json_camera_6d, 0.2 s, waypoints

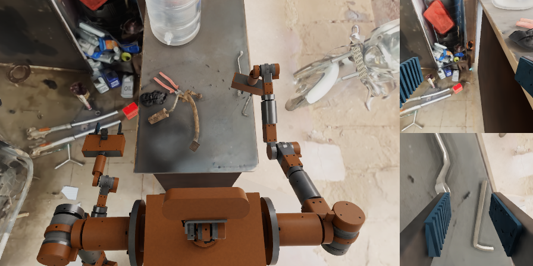R 226 -196 1332, 5 13 99, 95 29 -8, 36. L -407 -30 1251, -4 -73 68, 100 -1 5, 88. Camera 1246, 1 -35 -94
{"right": {"position": [0.226, -0.196, 1.332], "rotation": [0.301, -0.947, 0.109, 0.952, 0.293, -0.084], "gripper": 0.036}, "left": {"position": [-0.407, -0.030, 1.251], "rotation": [0.029, -0.681, -0.732, 0.999, -0.009, 0.049], "gripper": 0.088}}

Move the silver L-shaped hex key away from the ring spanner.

{"right": {"position": [0.228, -0.158, 1.329], "rotation": [0.390, -0.907, 0.159, 0.919, 0.373, -0.126], "gripper": 0.035}, "left": {"position": [-0.406, -0.028, 1.252], "rotation": [0.030, -0.682, -0.731, 0.999, -0.010, 0.050], "gripper": 0.088}}
